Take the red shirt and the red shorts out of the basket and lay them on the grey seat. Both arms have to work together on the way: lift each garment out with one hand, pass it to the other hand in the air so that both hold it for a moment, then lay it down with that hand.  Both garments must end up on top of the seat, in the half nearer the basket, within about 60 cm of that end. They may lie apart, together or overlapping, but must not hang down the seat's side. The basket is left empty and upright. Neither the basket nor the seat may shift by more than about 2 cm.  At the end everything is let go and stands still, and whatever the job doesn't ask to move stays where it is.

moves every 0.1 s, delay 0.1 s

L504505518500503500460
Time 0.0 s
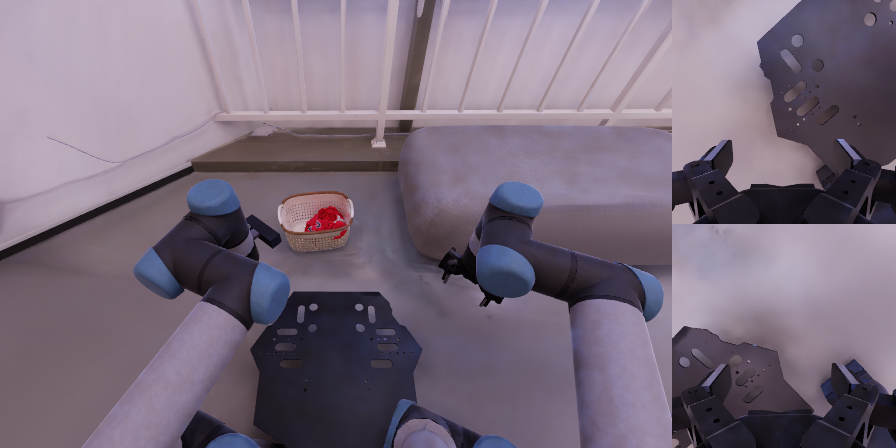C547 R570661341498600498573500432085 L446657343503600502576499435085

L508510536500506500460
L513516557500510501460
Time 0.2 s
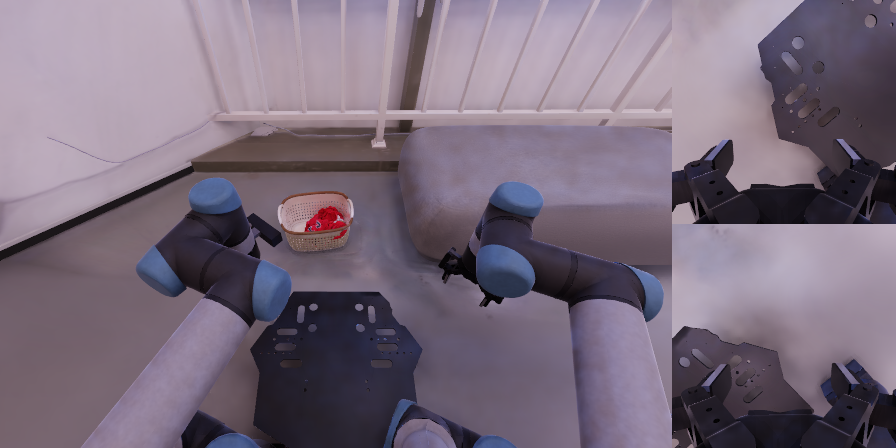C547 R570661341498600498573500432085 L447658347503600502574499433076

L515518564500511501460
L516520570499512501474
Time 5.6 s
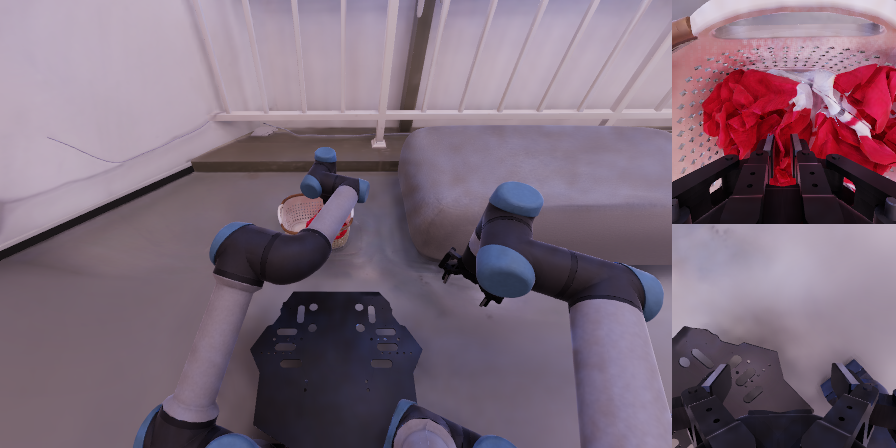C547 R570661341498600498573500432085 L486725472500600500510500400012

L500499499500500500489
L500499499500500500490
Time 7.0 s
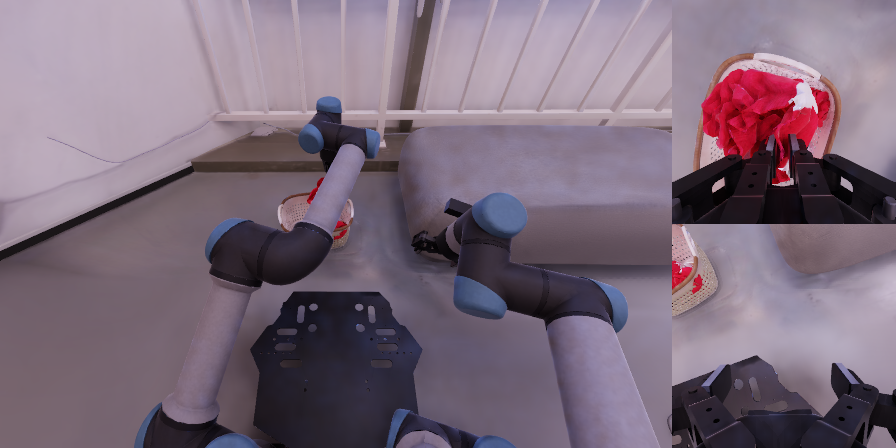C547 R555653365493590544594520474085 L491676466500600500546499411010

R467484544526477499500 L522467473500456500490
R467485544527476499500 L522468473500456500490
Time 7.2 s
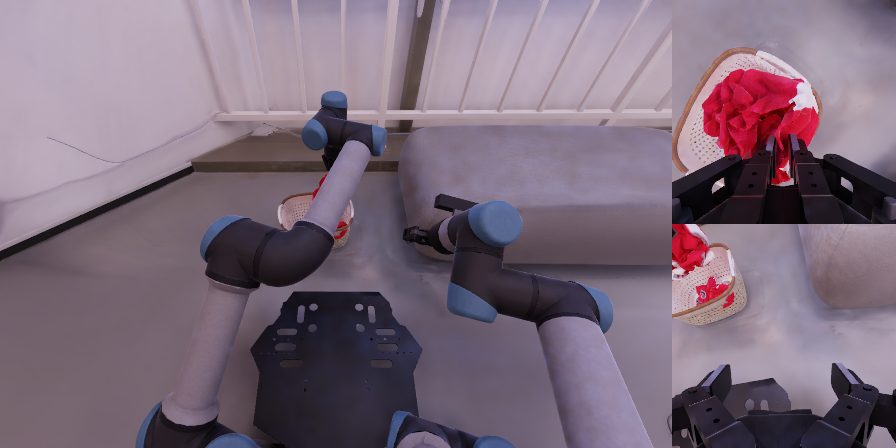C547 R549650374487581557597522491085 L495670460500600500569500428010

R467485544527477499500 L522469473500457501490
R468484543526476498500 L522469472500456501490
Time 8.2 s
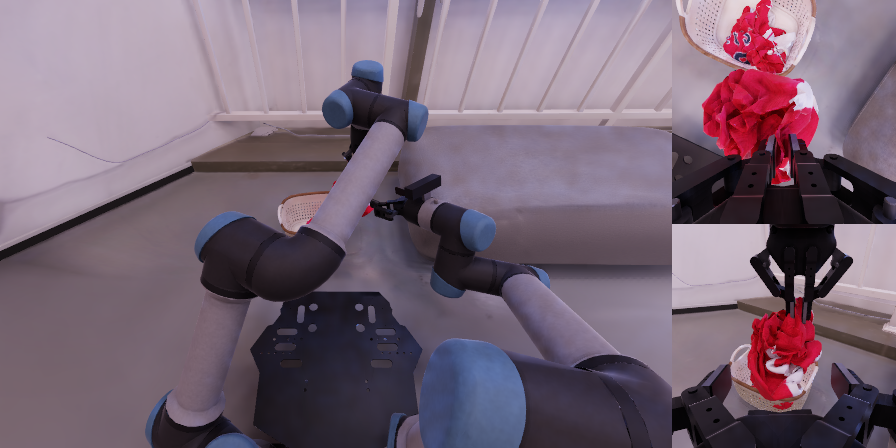C547 R526639406447535577583501557085 L514643436499600500587501549010

hold
hold
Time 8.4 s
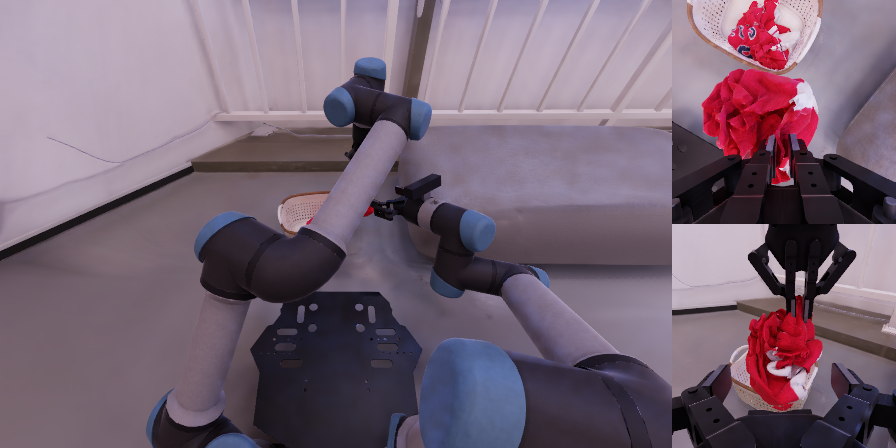C547 R526639406447534578583500556085 L515641435500600500583500556010

hold
hold
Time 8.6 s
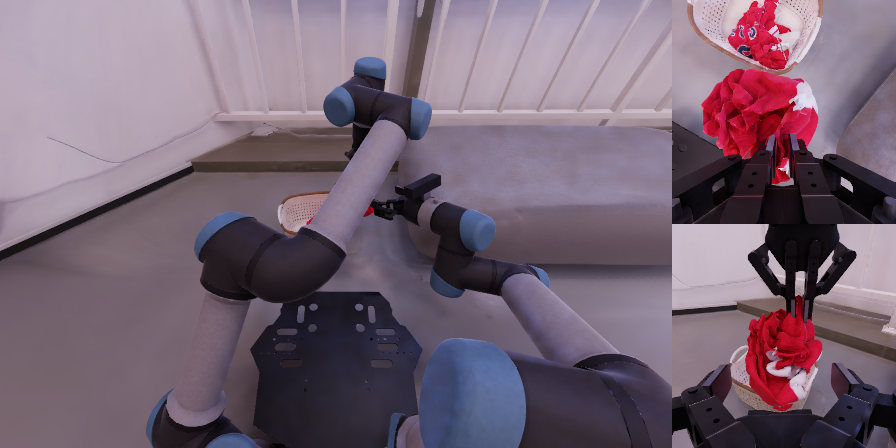C547 R526639406447534578583500556085 L515641435500600500583500556010

R489506516
R479512531
R472517541
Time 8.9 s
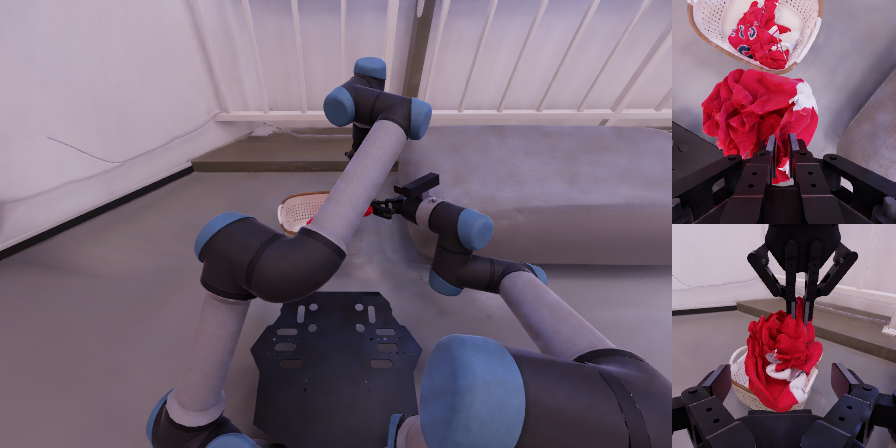C547 R524640409447534578583500556085 L515641435500600500583500556010

R474517539
R478515532
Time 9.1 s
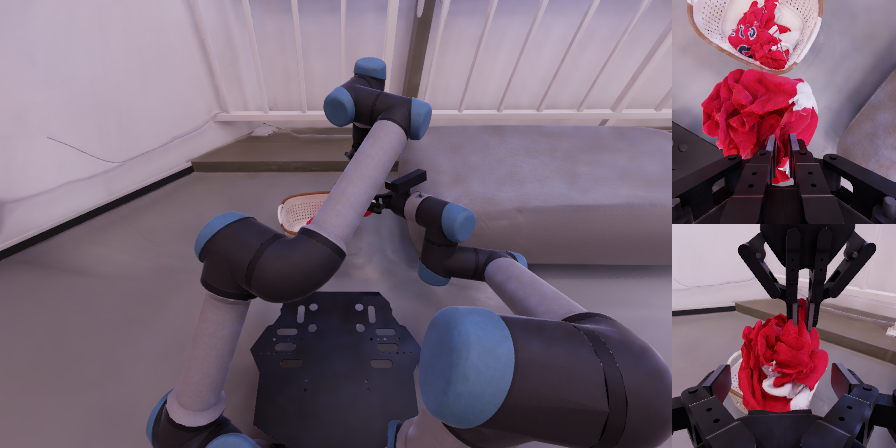C547 R519642417447534578583500556085 L515641435500600500583500556010

R483512525
R486510520
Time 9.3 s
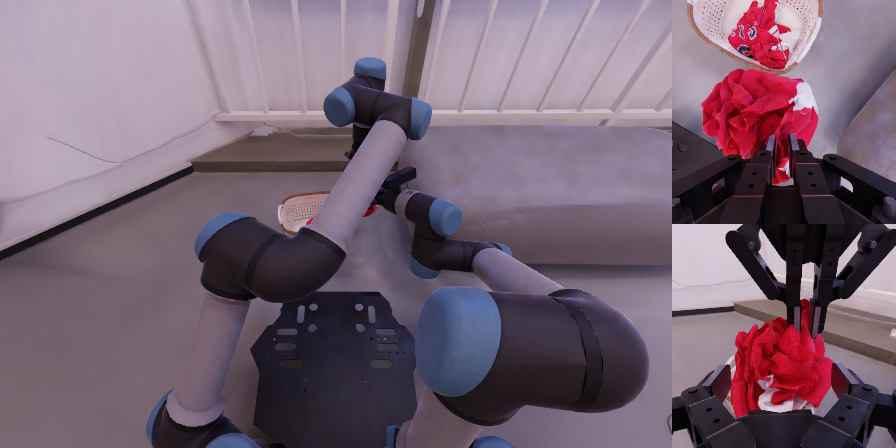C547 R515645422447534578583500556085 L515641435500600500583500556010

R487510520
R491507513
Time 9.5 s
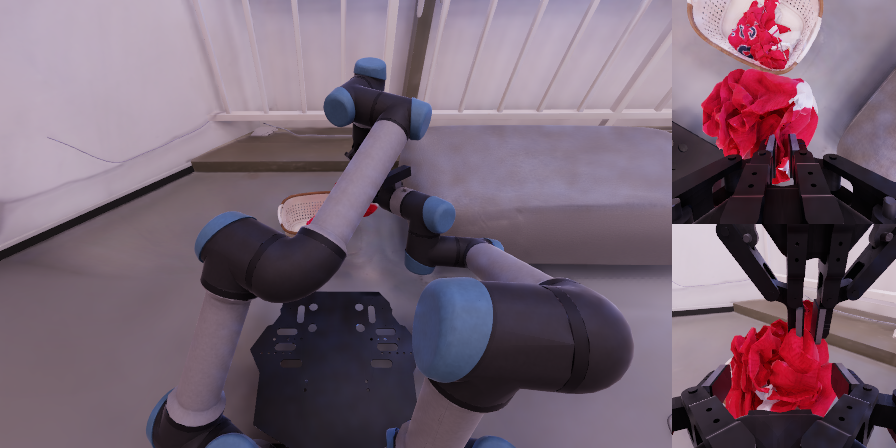C547 R514646425447534578582500557085 L515641435500600500583501556010

R497503505
hold
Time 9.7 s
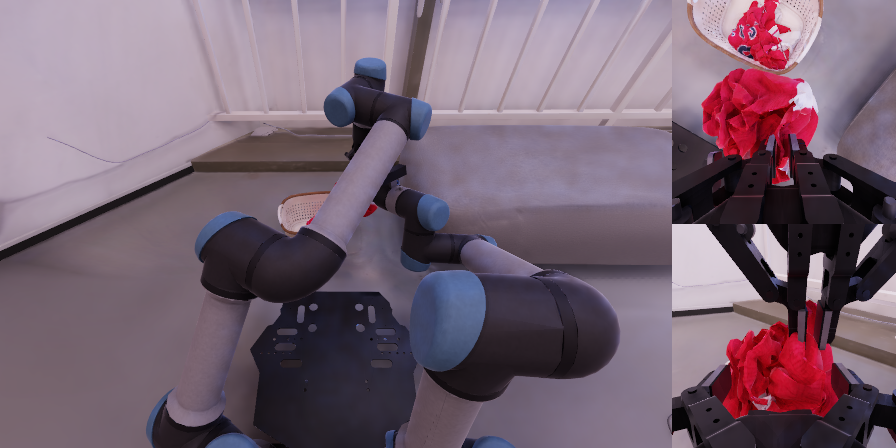C547 R511648428447534578582500557085 L515641435499600500583501556010

hold
hold
R501501500500500499460
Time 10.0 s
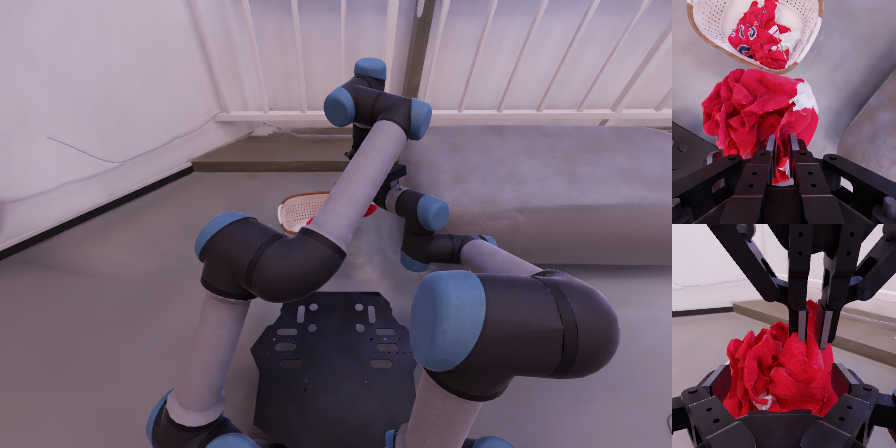C547 R511648428447534578582500557085 L515641435499600500583501556010

R500501500500500499460
R500500500500500499460
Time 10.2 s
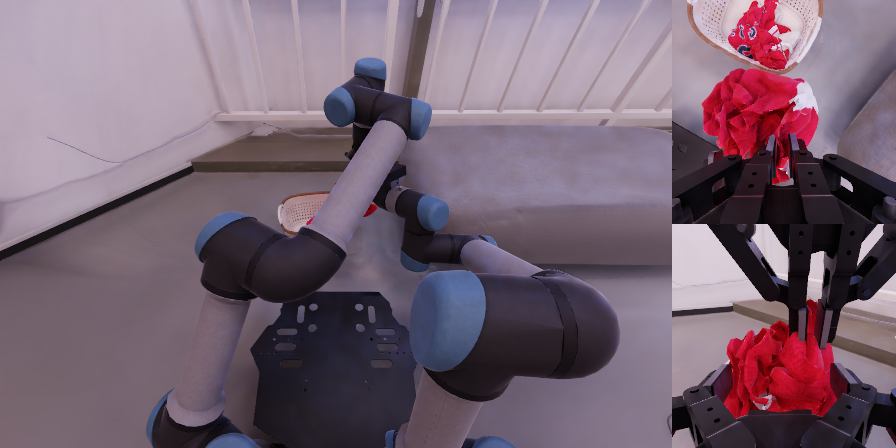C547 R511648428447534577582500557077 L515641435500600500583500556010

R501500501500500500460
R502499501500500500460
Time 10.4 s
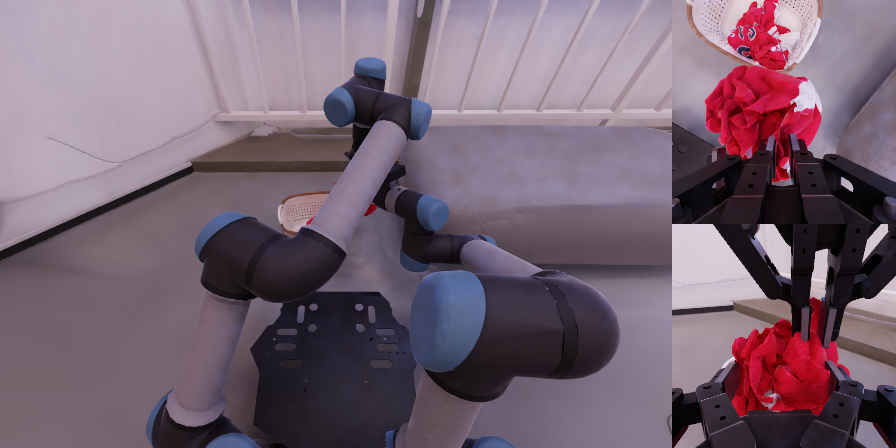C547 R511648428447535577582499557071 L515641435500600500583500556010

R502499501500500500460
R502499501
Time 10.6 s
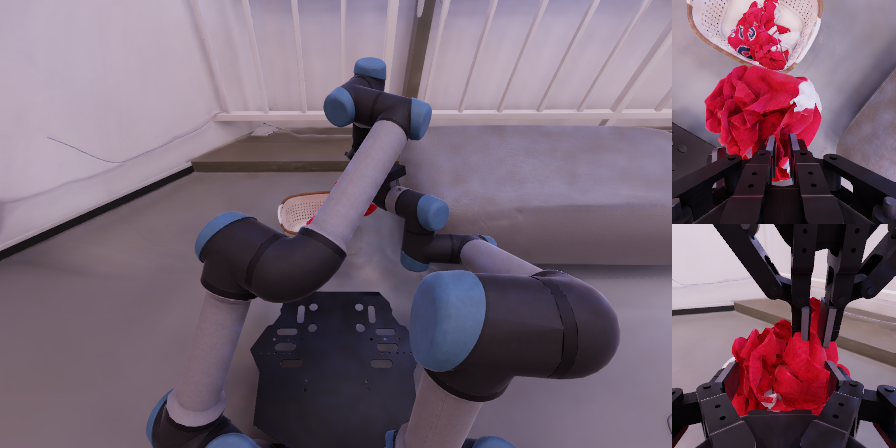C547 R511648428446535577582500557071 L515641435500600500583500556010

R502499501
R502499501
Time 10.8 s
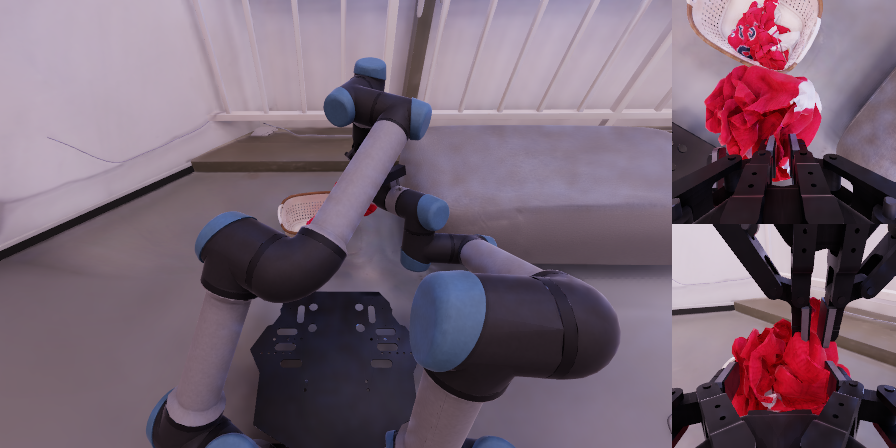C547 R511648428446535577582500557071 L515641435500600500583500556010

R502499501
R502499501
R502499501
R502499501
R502499501
R502499501
R502499501
R502499501
R502499501
R502499501
R502499501
R502499501
R502499501
R502499501
R502499501 L500494499500500500532
R502499501 L500488499500500500532
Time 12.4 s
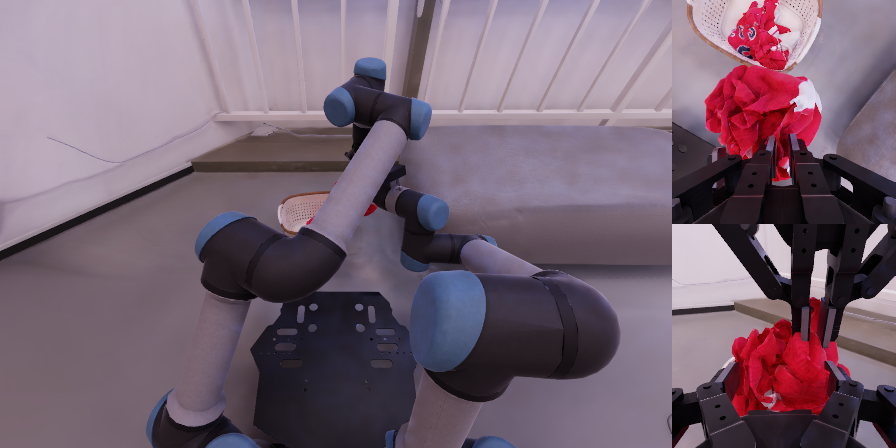C547 R511648428446535577582500557070 L515641435500600500583500556010

R502500501 L500482499500500500532
R501501501500501500460 L500480500500500500522
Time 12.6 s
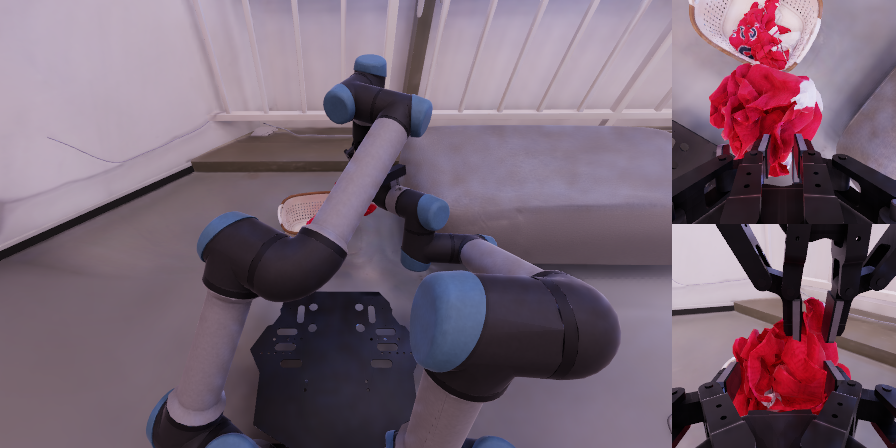C547 R511648428446534577582500557069 L515639435499600500583501556020

R500500501500500500460 L495480502500504500510
R500500500500500500460 L491480504500508500500
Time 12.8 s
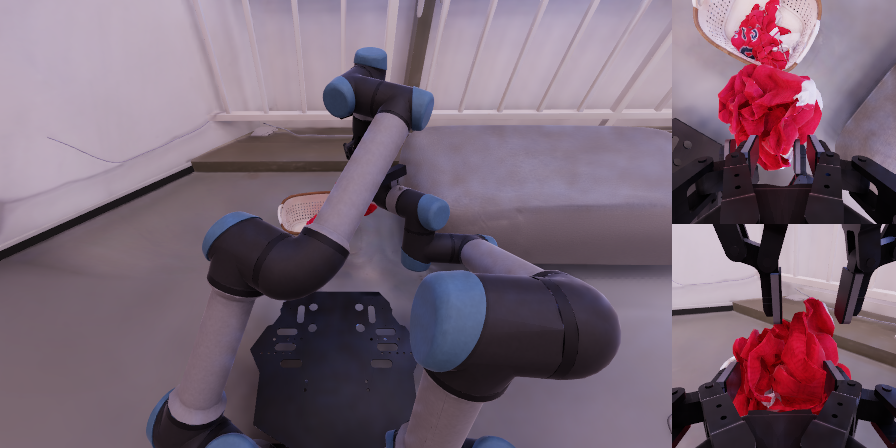C547 R512648428447535577582499557068 L515635435499600500583501556042

R516490499500503500490 L481492508500517500500
R533479498500507500490 L475504511500523500500
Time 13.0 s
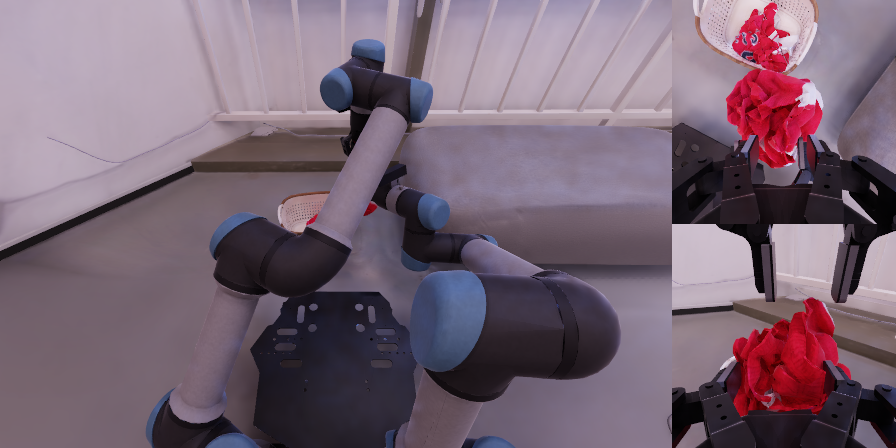C547 R512648428447535577583500556068 L513631435499600500586501550042

R554465498500511500490 L469512512500527500500
R562461499500513500490 L469510512501527500500
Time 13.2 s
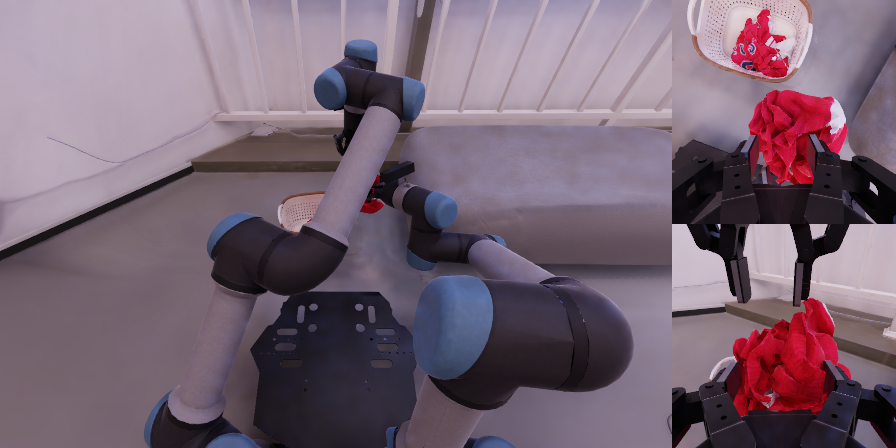C547 R519643428451535580585500552068 L508633438499600499593501536042

R570461505500514500490 L468509512501527500500
R571465510501514500490 L468509512501528500500
